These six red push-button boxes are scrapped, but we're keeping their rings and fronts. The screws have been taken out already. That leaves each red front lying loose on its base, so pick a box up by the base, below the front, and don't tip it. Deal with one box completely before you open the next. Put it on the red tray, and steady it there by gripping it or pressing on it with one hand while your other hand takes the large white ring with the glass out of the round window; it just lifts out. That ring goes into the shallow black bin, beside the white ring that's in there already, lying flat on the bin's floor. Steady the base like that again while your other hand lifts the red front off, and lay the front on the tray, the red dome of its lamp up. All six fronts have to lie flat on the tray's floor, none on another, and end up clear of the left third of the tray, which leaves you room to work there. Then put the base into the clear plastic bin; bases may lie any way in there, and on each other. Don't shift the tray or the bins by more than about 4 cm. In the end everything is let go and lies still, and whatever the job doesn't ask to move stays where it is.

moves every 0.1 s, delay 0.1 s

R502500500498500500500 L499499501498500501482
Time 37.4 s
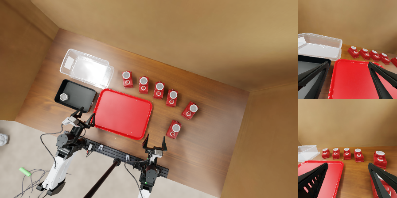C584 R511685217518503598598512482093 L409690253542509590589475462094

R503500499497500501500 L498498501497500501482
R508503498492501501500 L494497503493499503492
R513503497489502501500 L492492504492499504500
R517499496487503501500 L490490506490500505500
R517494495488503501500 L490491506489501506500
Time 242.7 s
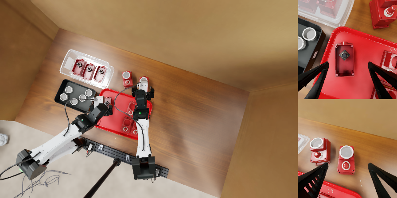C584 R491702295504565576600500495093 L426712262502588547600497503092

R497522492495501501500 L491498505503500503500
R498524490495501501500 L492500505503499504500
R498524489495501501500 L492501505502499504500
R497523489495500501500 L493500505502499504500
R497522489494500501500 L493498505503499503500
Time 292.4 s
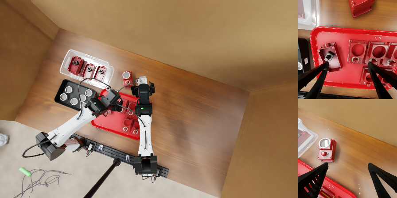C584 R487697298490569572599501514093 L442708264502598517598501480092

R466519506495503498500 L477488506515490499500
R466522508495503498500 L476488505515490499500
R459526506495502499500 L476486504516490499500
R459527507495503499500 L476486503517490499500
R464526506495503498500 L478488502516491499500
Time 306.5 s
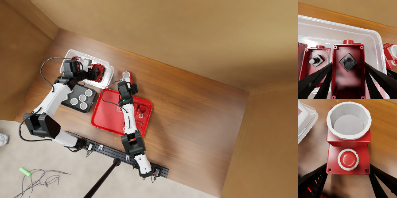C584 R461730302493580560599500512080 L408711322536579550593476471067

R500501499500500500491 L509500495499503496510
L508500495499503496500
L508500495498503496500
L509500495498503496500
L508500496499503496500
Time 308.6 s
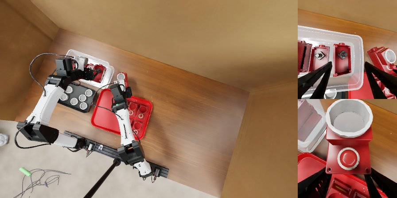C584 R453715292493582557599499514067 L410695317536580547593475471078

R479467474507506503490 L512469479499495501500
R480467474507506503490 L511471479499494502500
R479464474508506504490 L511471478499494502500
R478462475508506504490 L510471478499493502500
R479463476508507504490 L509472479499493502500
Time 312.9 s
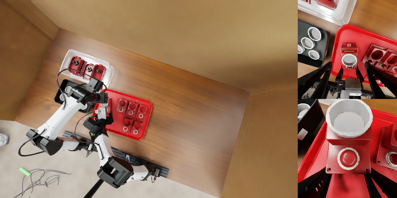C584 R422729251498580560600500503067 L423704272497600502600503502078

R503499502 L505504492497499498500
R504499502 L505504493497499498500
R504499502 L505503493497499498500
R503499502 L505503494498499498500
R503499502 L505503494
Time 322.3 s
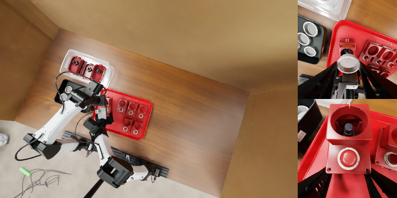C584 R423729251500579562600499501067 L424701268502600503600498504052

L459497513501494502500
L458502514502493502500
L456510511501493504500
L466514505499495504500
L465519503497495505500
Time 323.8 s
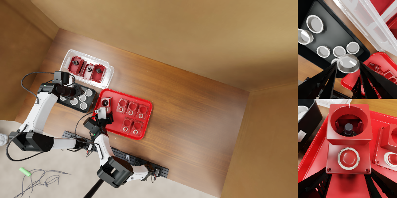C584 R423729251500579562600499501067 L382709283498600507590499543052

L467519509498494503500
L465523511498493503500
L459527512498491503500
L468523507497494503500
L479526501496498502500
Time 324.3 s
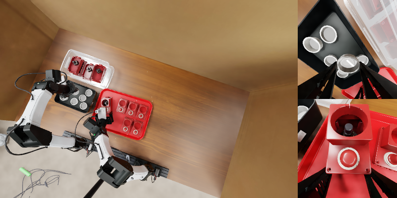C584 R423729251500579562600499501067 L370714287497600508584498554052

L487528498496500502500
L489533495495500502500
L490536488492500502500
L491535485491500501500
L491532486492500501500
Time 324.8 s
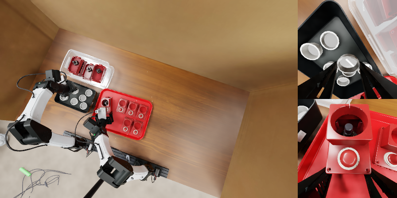C584 R423729251500579562600499501067 L367719290497600509583498556052

L491527487493501502500
L494526489493501501500
L497525491494502501500
L498526493494502500500
L500525493495502500500
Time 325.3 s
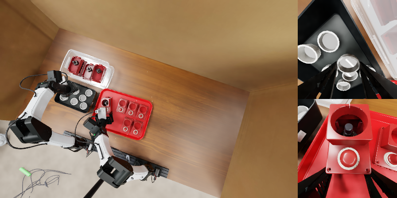C584 R423729251500579562600499501067 L366723290497600509583498556052

L500523492494502500500
L499521490494502500500
L499520489494502500500
L499519489494502500500
L499519489494502500500
L499519489494502500500
L499519489494502500500
L499519489494502500500
L499519489494502500500
L499519489494502500500
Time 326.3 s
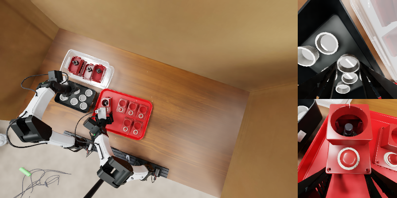C584 R423729251500579562600499501067 L366725290496599509583498556052

L499515491494502500500
L498509495497501501500
L498503498
L498501498
L498500499
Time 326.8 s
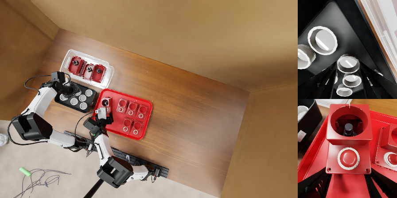C584 R423729251500579562600499501067 L366729288497600505584500554052

L498500499
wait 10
L499500499500500500514
L499500499499500500510
L499499500500500500505
L499498502
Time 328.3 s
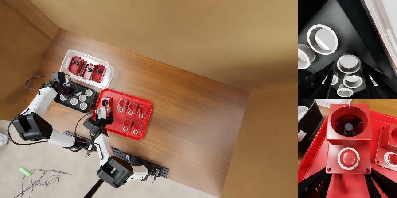C584 R423729251500579562600499501067 L366729287497600504584500554063

L499498502
L500498502
L500498502
L500498502
L499482507503499500500
L498466512506499501500
L502449513507499501500
L506435515509499501500
L521433510508502501500
L534438505507505500500
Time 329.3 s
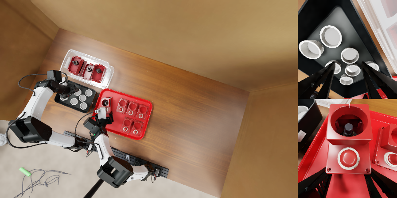C584 R423729251500579562600499501067 L366719287497600503584501554063

L545454500505508499500
L545465499504509497500
L544471497503508496500
L534475500504506496500
L536473500504506496520
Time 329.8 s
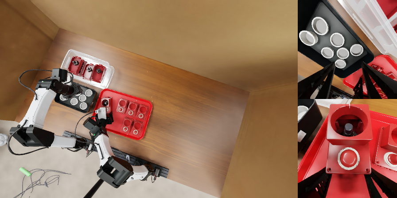C584 R423729251500579562600499501067 L381708283497600500591502541063

L540471498503507495520
L547470496503509494510
L537474499504506494500
L538477497503506494500
L542479494500507495500
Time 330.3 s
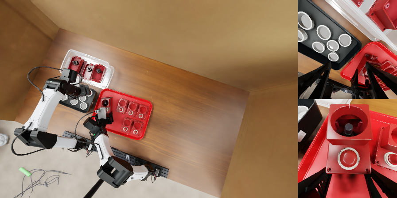C584 R423729251500579562600499501067 L394704280499600497596502529081

L547480492499509495500
L550480493499509495500
L549482492498509495500
L549484491497509495500
L536489495498505495500
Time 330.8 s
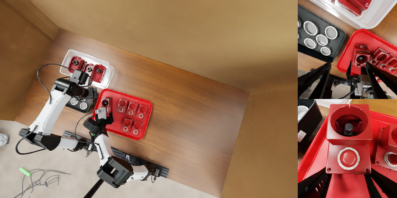C584 R423729251500579562600499501067 L410698275499600494599502513081

L536497494498505495500
L540502491498506496500
L537503491498505497500
L528514490497502497500
L516525490496499498500
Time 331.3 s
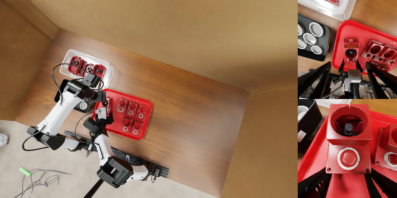C584 R423729251500579562600499501067 L422699271499600491600501502081

L509534486494498499500
L506524486494498500500
L506521489495498499500
L507520492497498498500
L506522491497498499500
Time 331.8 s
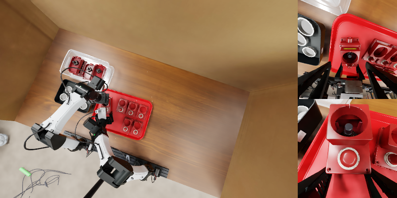C584 R423729251500579562600499501067 L423709269499599489600502502081

L506518491496498499500
L506515492497499499500
L507513493497499498500
L507512493497499498500
L507511494497499498500
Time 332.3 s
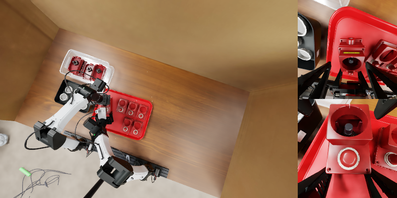C584 R423729251500579562600499501067 L422715268498599488600502502081

L507511494497499499500
L507511494497499499500
L507509494497499498500
L507506494497499498500
L507504495497499498500
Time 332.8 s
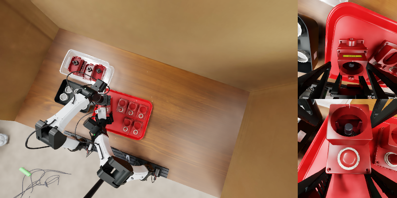C584 R423729251500579562600499501067 L422718267498599488600502502081

L507503495497498498500
L507503495497498498500
L507503495497498498500
L507503495497499498500
L507503496497499498500
L507503496
L506502497
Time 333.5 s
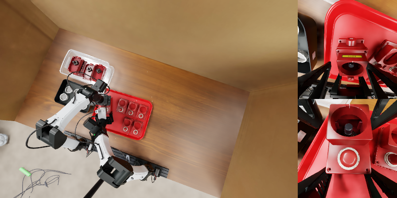C584 R423729251500579562600499501067 L422719267498599486600502502082

L506501497
L506501497
L506501497
L506501497
L506501497
L505500498
L503500499
hold
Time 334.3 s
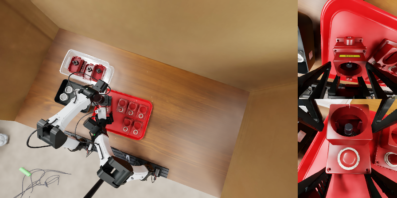C584 R423729251500579562600499501067 L424720266499599485600501502082

hold
hold
L501499501500500500465
L501499501501500500465
L501499501501500500483
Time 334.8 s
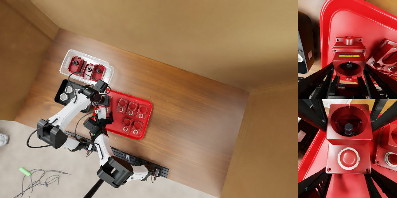C584 R423729251500579562600499501067 L424720266500599485600501503060

L500499501501500500492
L500499501501500500492
L500499501501500500492
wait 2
L502486504503500499490
L504473508506500498490
L504465510506500497490
L504459510506500497490
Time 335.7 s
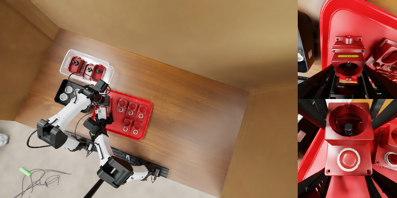C584 R423729251500579562600499501067 L424718266500599484600501503056

L500464516505500498490
L497471522504500498490
L497478528504500498490
L495486530
L493494527501502502490
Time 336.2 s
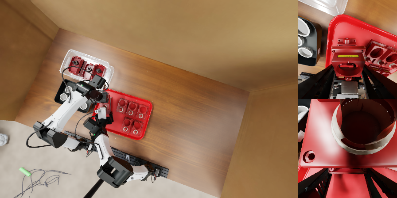C584 R423729251500579562600499501067 L425708271501599487600499504056

L491495524502502503490
R500499500500500500528 L492495517503502503490
R500499500500500500528 L492494512503502502490
R500499500500500500523 L492494508502502502490
R499495501 L493495507502502502490
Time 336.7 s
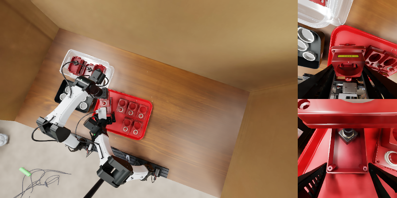C584 R423730251501579561600498501092 L425708276500599487600500504056

R499495502 L493495508
R499495501 L493496507
R499495501 L494496507
R499495501 L494496507
R498483499502500502500 L494496507
R498471497503500503500 L494496507
R496457494503500504500 L494496507
R492444494505500506500 L494496507
R487432499508501509500 L494497506
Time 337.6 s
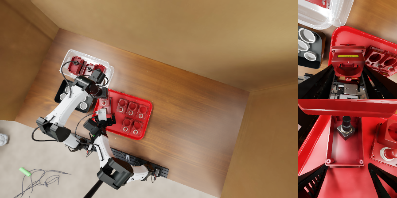C584 R424729247503581558600495502092 L424707277500599488600501503056

R487440505509502510500 L496498503
R496442502508502508500 L498499501
R507443495506503506500
R507446496507502506500
R515449501509502507500
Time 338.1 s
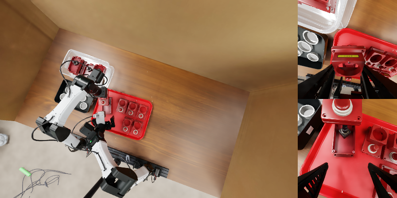C584 R426717243502582558600495503092 L423707278499599489600502502056

R528460503510502505500
R528468504509502503500
R533469506509502504500
R538471505509501505500
R530474505508501505500
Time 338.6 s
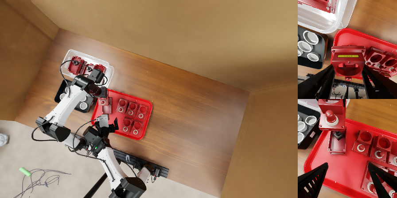C584 R435710240500579562600498503092 L423707278498599489600502502056

R530474506508500505500 L503492498501500499490
R532475505509499504500 L506484495502500498490
R532477504508500503500 L507483495503500498490
R531475505509500503500 L512488482503502498490
R533476505510499503500 L516492469502504499490
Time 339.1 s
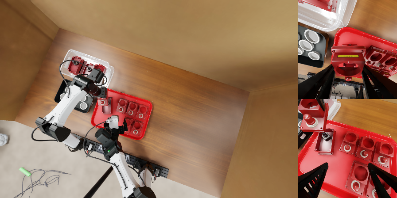C584 R449707239499575566600499503092 L423706277498599488600502502056

R533477504509500503500 L516493463501505499490
R531477504509499502500 L518494462501505498490
R529477504509499503500 L519494462501505496490
R532479503509499502500 L522494457500506496490
R523479504508499502500 L518493466500505496490
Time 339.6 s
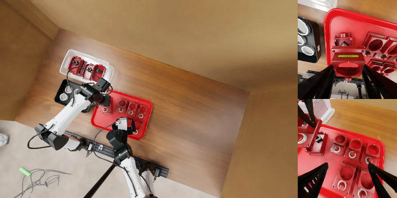C584 R463705239498571570600500502092 L429705264496599487600503491056

R522480504508499502500 L518494465500505496490
R524481504508499502500 L519496461500506496490
R527481503508500502500 L519496457500507496490
R519483504507500501500 L521499456500508496490
R512487504506500501500 L520503456499507496490
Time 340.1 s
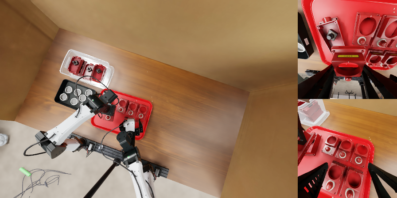C584 R473704238499569573600500502092 L437705251494599488597503478056

R508489504505500501500 L517505460499506496490
R506487504505501501500 L512516467498503497490
R504484505506501502500 L508525474498500498490
R503483506506501502500 L504531477497499500490
R503483506506501502500 L502524480496498501490
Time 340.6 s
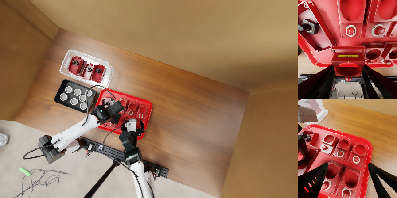C584 R475705238499569572600498503092 L443712240495599489595502469056

R503482506506501503500 L500524484496498501490
R503483506506501503500 L500526487496498500490
R503482506506501503500 L498526488496498501490
R503482506506502502500 L497523487496498501490
R503482506507502502500 L498519488496498500490
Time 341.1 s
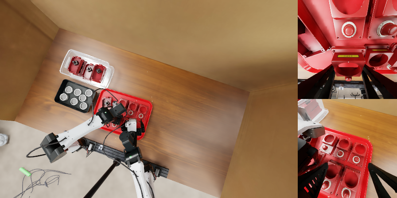C584 R475705238499570572600498503092 L444720238495599489595502469056

R503482506507502502500 L498516488496498500490
R503482506506502502500 L498513488496499500490
R503483505506502502500 L498512488496499501490
R503482506506502502500 L498513489496499500490
R503482506506502502500 L498515489496499500490
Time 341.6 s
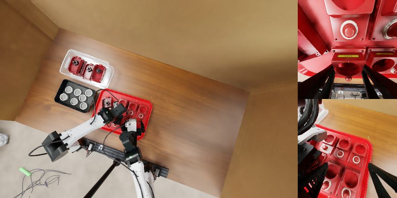C584 R475705238499569572600498503092 L444724238495599489595502469056

R503482506506502502500 L498515488496499500490
R503482506506502502500 L497511488496498501490
R503482506506502502500 L497508489496498500490
R503484505506502502500 L498506489497498500490
R502488505505502502500 L498506489497499500490
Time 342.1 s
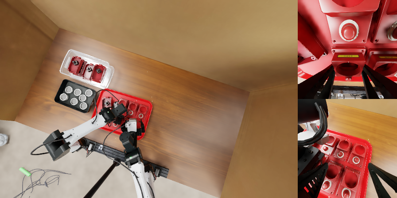C584 R475703238498568573600499503092 L444727238494599489595502469056

R502492504503501501500 L498506489497499500490
R502495503 L498506489497499500490
R502495503 L498506489497499500490
R501495503 L498505489497499500490
R501495502 L498505489497499500490
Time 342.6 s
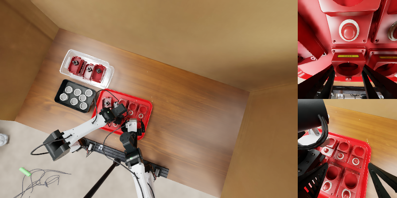C584 R476702238498566575600500502093 L444727238494599489595502469056

R501495502 L499503491497499500490
R501495502 L499503492
R501495502 L500503492
R501495503 L499503492
R501496502 L499503492
R500496502 L499503492
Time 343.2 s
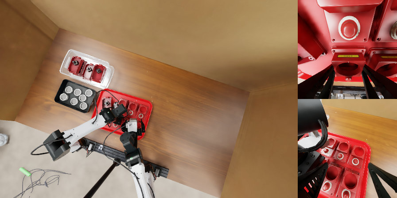C584 R476702239498566575600500502093 L443728237494599488595502469056

R500496502 L499503492
R500496502 L499503492
R500496502 L499502494
R499496502 L499502496
R499497502 L499501497
R500497502 L499501497
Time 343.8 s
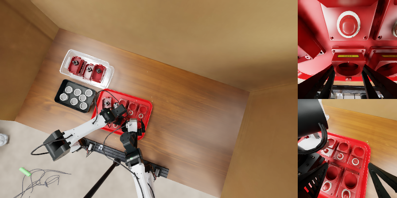C584 R476702239499566575600500502093 L443728236495599486595501470056

R500497502 L499501497
R499497502 L499501497
R499497502 L500501497
R499497502 L499501497
R499497502 L499501498
R499497502 L499501498
R499497502 L499501498
R499497502 L499501498500499500519
R499497502 L499501498500500500519
R499497502 L500499499500500500513
R499497502 L502498502
R499498501 L502498502
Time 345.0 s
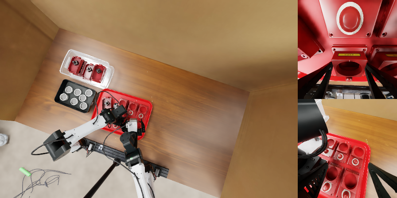C584 R476701239499566575600500502093 L443729235494599485595502470074

L502498502
L502498502
L502498502
L507484506503500496500
L512470509504500494500
L512453510505500493500
L511438509505500493500
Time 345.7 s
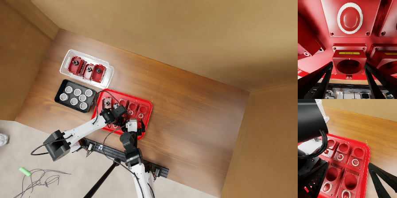C584 R476701239499565576600500502093 L443726235493599485595502470074

L502439518507499494500
L493446528510498495500
L484466530515494497500
L478480531519491498500
L476487530523490499519
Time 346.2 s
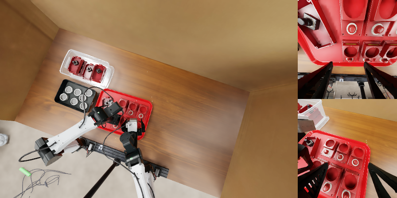C584 R476701239499565576600500502093 L442709240499600492597499474074

L473491530524488500519
L472492532525487500510
L471492532526486500500
L470492532526485500500
L469492532526485501500
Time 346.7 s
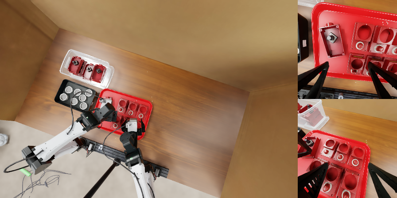C584 R476701239499565576600500502093 L435708250504598521599499487092

L470493531525485500500
L472495529523486499500
L475499524517490501500
L478500520512494503500
L482500515508496503500
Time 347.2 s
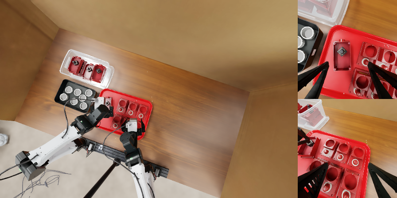C584 R476701239499565576600500502093 L429709260504589546600495500092

L486501510505498504500
L489501507504499504500
L491502506503500504500
L490504505502500505500
L490506505502499505500
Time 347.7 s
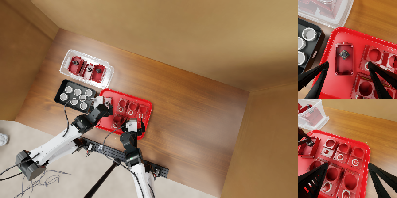C584 R476701239499565576600500502093 L427711261503588548600496502092

L490508505501499505500
L490506505501499505500
L491503505502499505500
L492501505502500504500
L492501505502500504500
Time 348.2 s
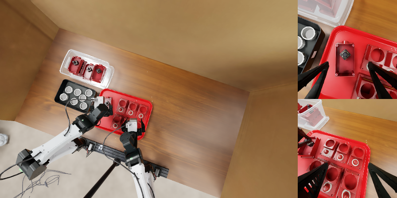C584 R476701239499565576600500502093 L427713261502588547600497502092

L492501505502500504500
L492501505502499504500
L492501504502499504500
L492500504502499504500
L492500505502499504500
L492500505502499504500
L492500505502499504500
L492500505502499504500
L492500505502499504500
L493500504502499504500
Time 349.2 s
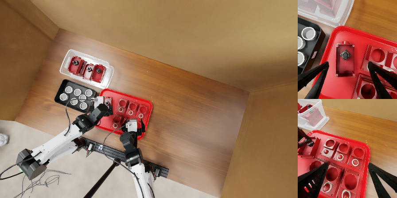C584 R476701239499565576600500501093 L426713262501588548600497503092

L495500503501500503500
L497500501
L498500501
hold
hold
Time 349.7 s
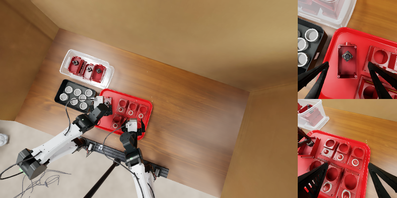C584 R476701239499565576600500501093 L425713262499587549600500503092

L498506501
L498513501
L498527501
L498538500
L497529499
L496521498
